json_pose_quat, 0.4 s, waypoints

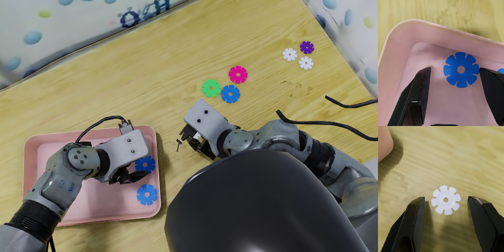R 252 -42 21, 56 30 -77, 46 -89 -1, 41. L 242 89 23, -4 -57 -82, -100 5 2, 51. Camera 87 48 713, 25 -11 -96, -39 -92 0
{"right": {"position": [0.252, -0.042, 0.021], "rotation": [0.085, -0.915, -0.219, -0.329], "gripper": 0.041}, "left": {"position": [0.242, 0.089, 0.023], "rotation": [0.220, 0.661, -0.689, 0.200], "gripper": 0.051}}

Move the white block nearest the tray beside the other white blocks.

{"right": {"position": [0.248, -0.043, 0.008], "rotation": [0.086, -0.915, -0.219, -0.327], "gripper": 0.042}, "left": {"position": [0.232, 0.091, 0.011], "rotation": [0.221, 0.659, -0.690, 0.202], "gripper": 0.052}}
